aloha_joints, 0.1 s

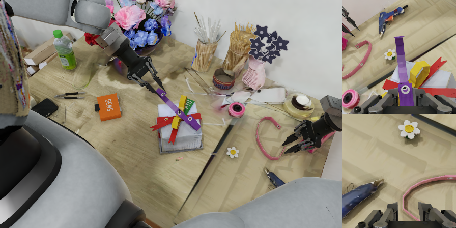R joints 24 58 -105 38 51 40 -77, 544 -327 80, -22 38 -90, 87 49 -1, 28. L joints 126 34 -67 -105 -43 -16 36, 433 83 222, 5 -72 -69, -84 34 -41, 20. Camera -14 -225 848, 50 31 -81, 52 -85 0
[2.200, 0.597, -1.162, -1.837, -0.754, -0.281, 0.627, 0.19, 0.410, 1.014, -1.837, 0.665, 0.884, 0.700, -1.339, 0.27]

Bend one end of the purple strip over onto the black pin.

[2.200, 0.638, -1.170, -1.825, -0.787, -0.236, 0.647, 0.08, 0.410, 1.014, -1.837, 0.665, 0.884, 0.700, -1.339, 0.27]
